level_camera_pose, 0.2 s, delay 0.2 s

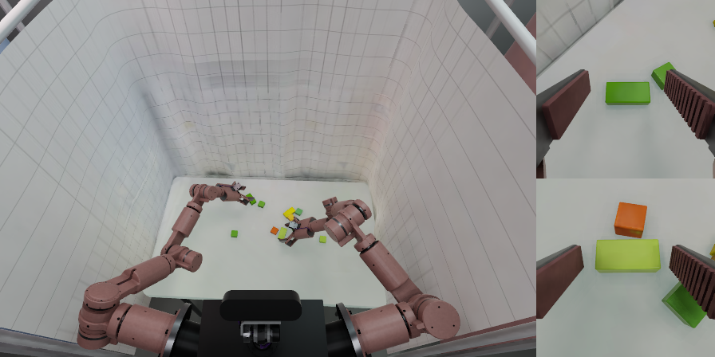R 56 1316 576, -59 79 20, 33 0 95, 73. L -110 1269 760, 56 73 40, 57 0 -82, 66. Camera 1340, -1 83 55, 100 1 0
R514829394441579520533500595073 L472817440556573540557500418066

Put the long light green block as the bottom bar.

R514830394442579520533500594073 L472817440556573540557500418067
